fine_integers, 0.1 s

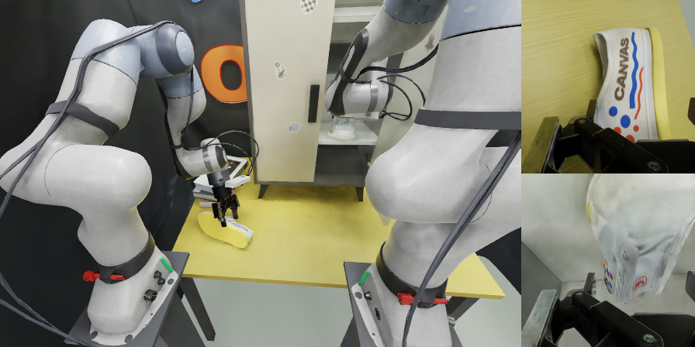R 662 -287 386, 58 1 -82, 5 100 5, 88. L 341 167 71, -51 -25 -82, -85 31 43, 88. Camera -295 -56 815, 79 11 -60, 10 -99 -5
66237,-28729,38642,786,25268,415,8800,34067,16684,7147,15619,-20125,-1521,8800

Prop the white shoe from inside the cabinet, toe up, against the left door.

67861,-28496,36481,499,25706,605,8800,33536,15726,5360,15542,-20322,-1317,8800
